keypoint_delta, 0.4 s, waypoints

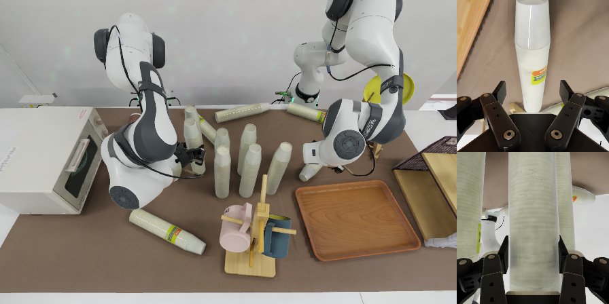R -101 620 481, 33 49 80, -93 0 38, 50. L 378 711 496, 23 85 47, -69 -20 70, 76. Camera 797, 2 81 59, 100 -2 0

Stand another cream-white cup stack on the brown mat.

R501518496461501515536500484 L495547508503500497497498504
